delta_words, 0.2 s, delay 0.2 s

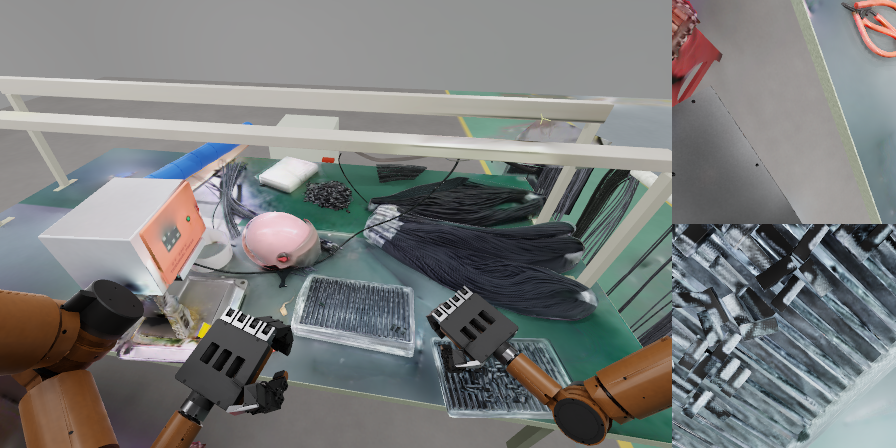R 296 752 425, 3 99 15, -4 15 -99, 29, tips -95 -79 144, -90 -106 146, -66 -123 145, -38 -90 42, -19 -109 35. L -118 628 301, 37 92 17, -17 -11 98, 41, tips -94 77 146, -98 118 149, -73 135 148, -37 90 43, -18 109 35. Base. Head 0 39. Camera 787, 0 63 78, 100 0 0

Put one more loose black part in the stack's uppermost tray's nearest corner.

R down 4 tipaway 0 close 1t500500500i500500500m500500500r500500500l500500500 L right 0 tipaway 0 close 1t500500500i500500500r500500500l500500500 B500500500
